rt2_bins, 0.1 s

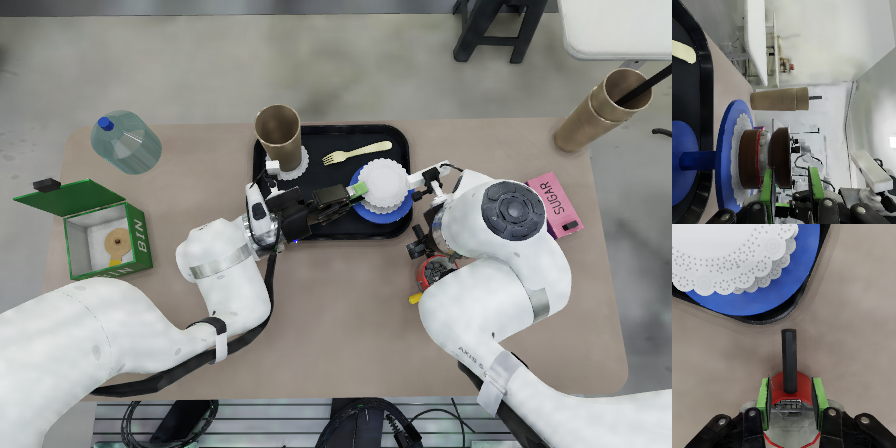R 476 -193 102, 11 4 -99, 39 -92 0, 40. L 565 -58 137, 40 -92 0, 0 0 100, 32. Camera 314 -17 875, 25 1 -97, -1 -100 -1

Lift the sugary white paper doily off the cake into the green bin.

0 128 128 128 128 128 128 139 128 128 128 128 128 128 171
